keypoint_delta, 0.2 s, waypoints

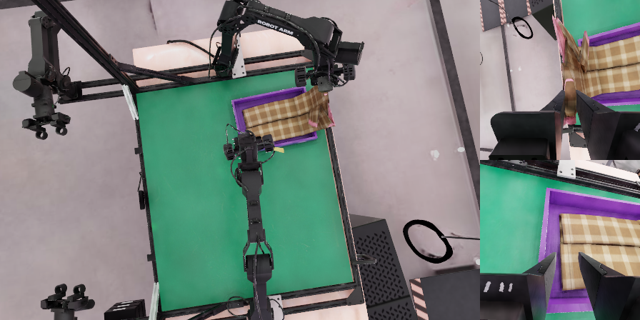R 17 1149 227, -1 69 72, 97 -18 19, 28. L 266 993 362, 26 92 -29, -96 26 -4, 12. Camera 1214, -1 99 12, 100 1 0

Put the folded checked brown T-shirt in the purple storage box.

R498488490498501499506500501 L500500500512497500488504500
